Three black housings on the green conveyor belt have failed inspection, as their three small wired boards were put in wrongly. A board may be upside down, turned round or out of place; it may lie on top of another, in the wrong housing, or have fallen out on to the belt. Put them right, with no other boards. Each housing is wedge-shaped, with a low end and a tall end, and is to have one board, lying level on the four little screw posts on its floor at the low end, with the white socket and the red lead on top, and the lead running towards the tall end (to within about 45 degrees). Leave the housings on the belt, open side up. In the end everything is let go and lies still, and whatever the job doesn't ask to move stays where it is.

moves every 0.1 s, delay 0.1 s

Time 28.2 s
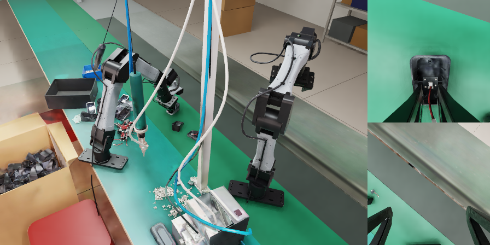C538 R599644492518586548595498468098 L484719560523592532579501438022

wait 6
L501501500
L501503500
L500504500
L500505500
L499506499
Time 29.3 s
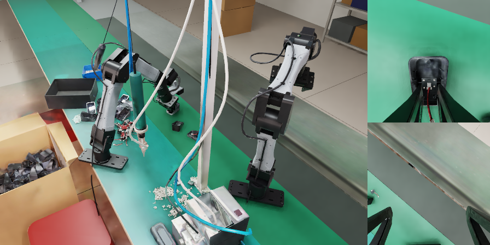C538 R599644492518586548595498468098 L485719560524592532579501438022

L499505499
L499505499
L499505499
L499505499
L499505499
L499504499
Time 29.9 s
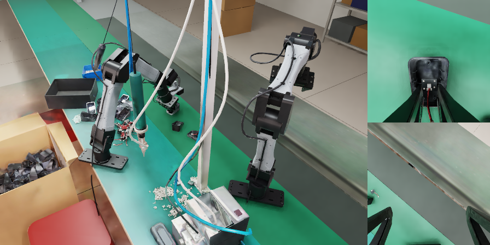C538 R599644492518586548595498468098 L485719560524592532579501438022

L499502500
hold
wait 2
L500500500500500500495
L500500500500500500495
hold
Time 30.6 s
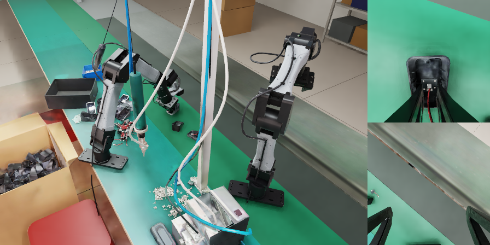C538 R599644492518586548595498468098 L485720559524592532579501438019

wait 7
L500498500
L500495501
L500492501
L501489502
L501483501
L501478502
L500467499
L501456498
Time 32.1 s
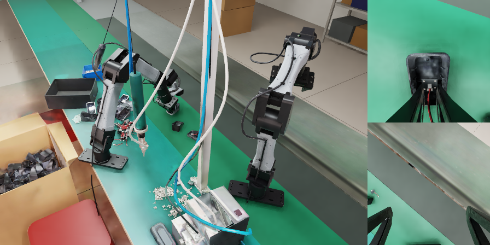C538 R599644492518586548595498468098 L484720559522593530579501438019

L497452485502498499500
L496451475503495498500
L495460473503495498500
L489480465501491500500
L484495463500487501500
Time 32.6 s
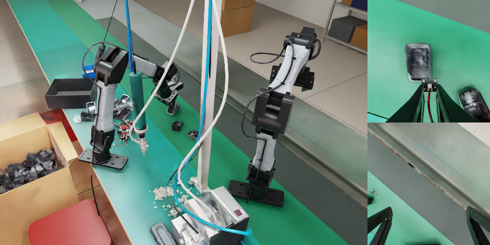C538 R599644492518586548595498468098 L485707551525592531580499440019

L485498472500488502500
L490500483502486500500
L494501492505484498500
L494501495505487498500
L497501499505487498500
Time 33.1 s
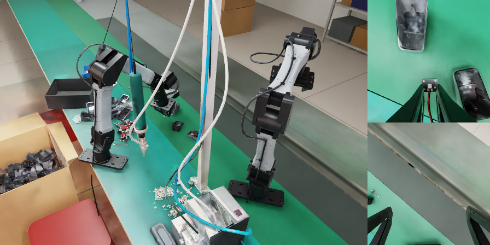C538 R599644492518586548595498468098 L480713538517594529587499451019

L501499506506487497500
L501499508507487497500
L500501506505489499500
L498504507504492500500
L498505508504495500500
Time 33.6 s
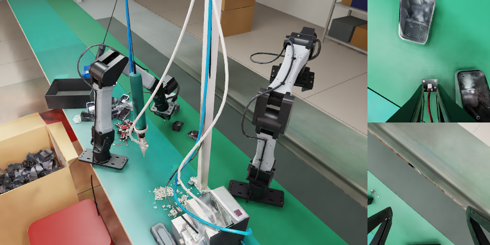C538 R599644492518586548595498468098 L480716537516593534593498463019

L497505506503496501500
L497505505503497501500
L497504506503498501500
L497504505503498501500
L497504505503498502500
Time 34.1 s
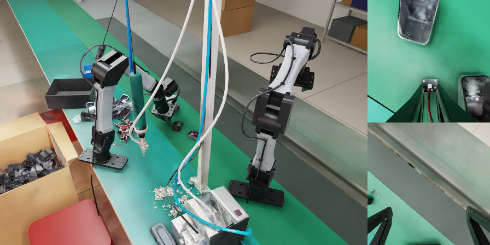C538 R599644492518586548595498468098 L480719538515593535594498465019

L498503505503499501500
L497502505503499501500
L497501504503499501500
L498500504502499502500
L497499504502499502500
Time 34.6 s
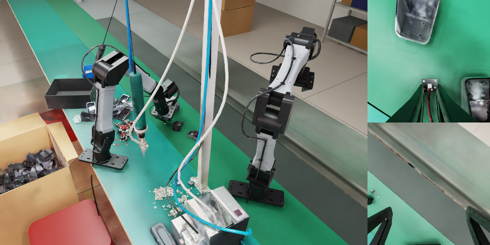C538 R599644492518586548595498468098 L480721538516592535594497465019

L497499504502499502500
L497499504502499502500
L496499503502499502500
L497499503
L497499502
L498499501
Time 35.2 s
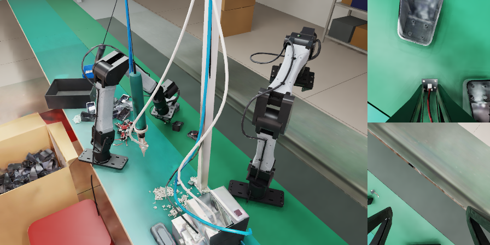C538 R599644492518586548595498468098 L480721539514592537594499466019

hold
hold
hold
hold
L500499500500500500510
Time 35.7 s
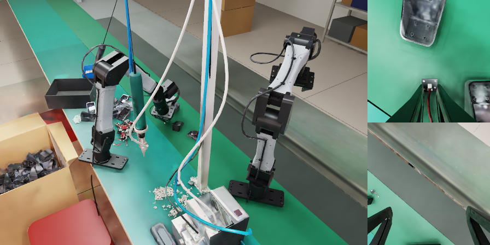C538 R599644492518586548595498468098 L480721539514592537594500466019

L500499500500500500510
L500499500500500500507
hold
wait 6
L500497501495500502500
L500495501491500503500
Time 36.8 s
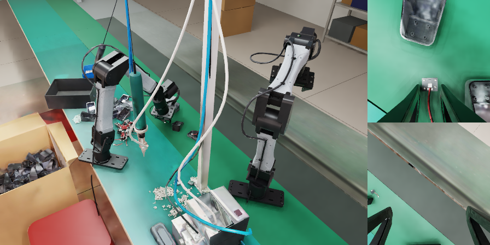C538 R599644492518586548595498468098 L479721539513592537594500466029

L502494502486500505500
L501497501481500506500
L498503497478500508500
L495506492475501508500
L494508488476501508500
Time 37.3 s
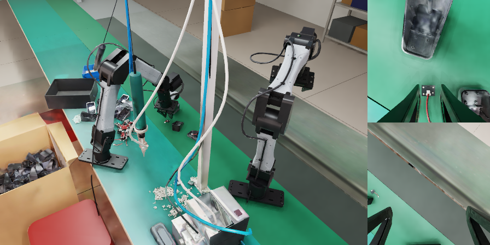C538 R599644492518586548595498468098 L482718543507597521595501468029

L494507488478501507500
L495506488483501505500
L496505488486501504500
L496504489490501502500
L498503492493501501500
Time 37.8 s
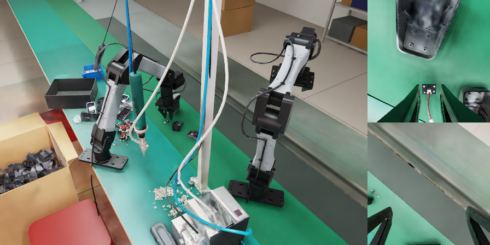C538 R599644492518586548595498468098 L481719542501600506595501468029

L499503495495501500500
L500503497496501500500
L500503498497501499500
L500502499
hold
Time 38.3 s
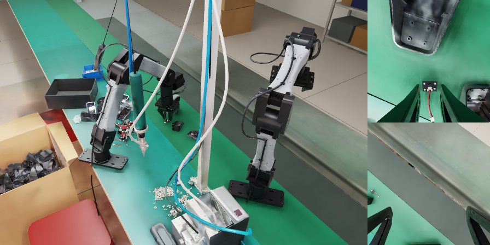C538 R599644492518586548595498468098 L480720541500600502594501467029

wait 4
L500502499
L500505497
L500506497
L500507497
L500507496
L500506496
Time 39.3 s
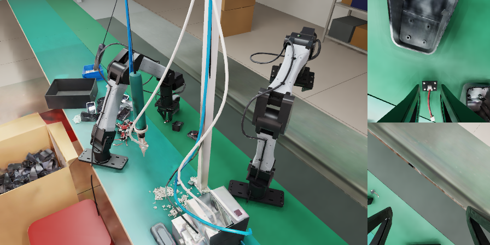C538 R599644492518586548595498468098 L480720540501600501594500466029

L500506497
L499505497
L499505497
L499504497
L500502499
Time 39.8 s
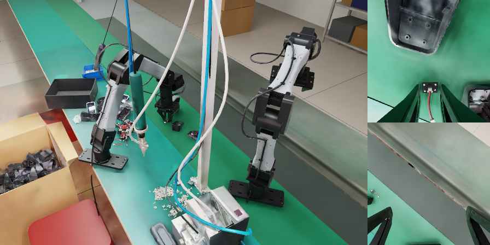C538 R599644492518586548595498468098 L480721540501600501594500466029

hold
hold
hold
L500500499499499501488
L500500500499499501488
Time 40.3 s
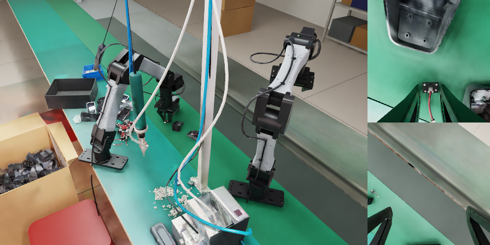C538 R599644492518586548595498468098 L480721540500600501594500467024

L501500500500500500493
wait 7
L502495501
L502490502
L502478502
L501467501
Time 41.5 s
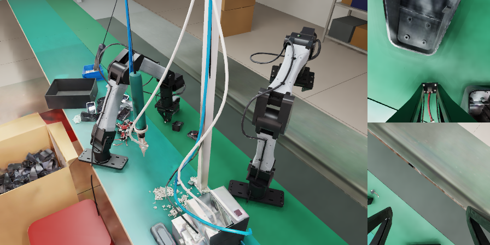C538 R599644492518586548595498468098 L480721540501600501594500467019

L505456494
L511448487
L521456479
L525466476
L518478479500499500500
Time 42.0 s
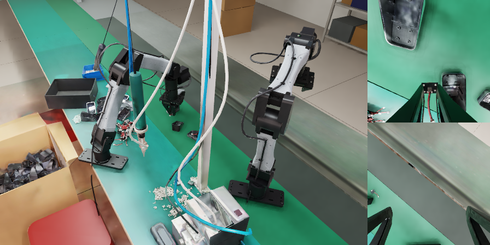C538 R599644492518586548595498468098 L488710538501600501594500465019

L511491484
L507500490
L505505494500498500500
L504506496
L502509497
